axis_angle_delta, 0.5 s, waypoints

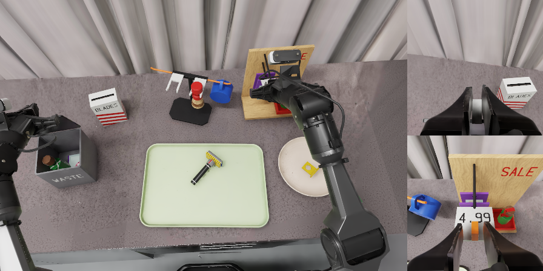R 462 -197 257, 74 4 -68, 6 -100 0, 23. L 400 411 269, 87 15 -48, 16 -99 0, 10. Camera 17 -8 848, 46 0 -89, -3 -100 -2

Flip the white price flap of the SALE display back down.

right position: 0.6 0.0 -0.8; rotation: 0.14 -0.99 -0.06 7.2; gripper: 2.3
left position: -6.4 -1.0 -2.9; rotation: -0.42 -0.88 -0.21 0.6; gripper: 0.9
